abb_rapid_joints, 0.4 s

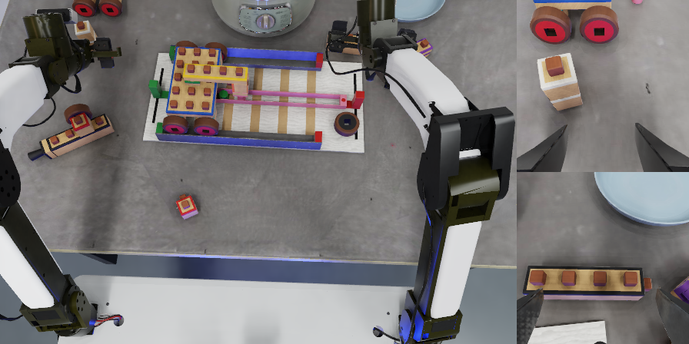R joints 10 124 96 -16 14 15, 579 -234 79, 70 -10 -71, -13 -99 0, 87. L joints 6 117 79 -5 4 2, 544 348 66, 71 -1 -70, 2 -100 4, 50. Camera -2 -28 795, 35 2 -94, 3 -100 -1
T_ROB_R: MoveAbsJ [10.3,123.6,95.6,-16.1,13.7,14.9], vmax, fine, tool0;
T_ROB_R: g_MoveTo 87.3;
T_ROB_L: MoveAbsJ [6.1,116.5,79.5,-5.4,4.4,2.3], vmax, fine, tool0;
T_ROB_L: g_MoveTo 49.9;

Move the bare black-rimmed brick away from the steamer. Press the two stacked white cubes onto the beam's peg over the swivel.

T_ROB_R: g_MoveTo 88.2;
T_ROB_L: MoveAbsJ [5.4,121.1,85.7,-7.2,-6.0,-6.2], vmax, fine, tool0;
T_ROB_L: g_MoveTo 50.0;
